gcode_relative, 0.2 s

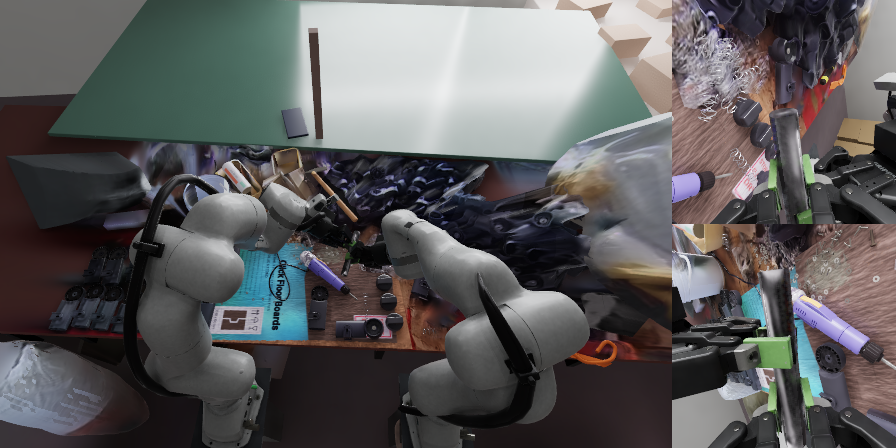R 389 -45 207, 19 74 -64, -16 -62 -77, 22. L 437 -49 204, -20 -79 -58, -14 -56 82, 23. Camera -175 -25 1260, 55 3 -83, 4 -100 -1

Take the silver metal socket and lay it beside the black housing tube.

T1 G91 G1 X0.0 Y0.0 Z0.0 A0.0 B0.0 C0.0 S5.0
T2 G91 G1 X0.0 Y0.0 Z0.0 A0.0 B0.0 C0.0 S0.0
